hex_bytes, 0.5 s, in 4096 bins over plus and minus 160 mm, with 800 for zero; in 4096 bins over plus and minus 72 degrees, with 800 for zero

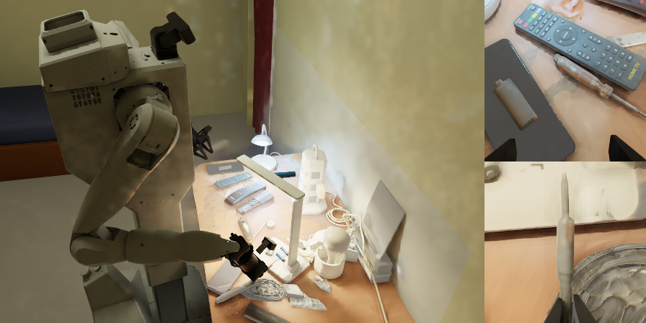R 58 1097 937, 38 88 29, 61 0 -79, 7. L -154 1031 1565, 64 72 -26, -39 1 -92, 57. Camera 1141, 0 56 83, 100 0 0

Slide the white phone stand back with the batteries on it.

8238647AB7FB7FC815FFF8008008008008008005BB
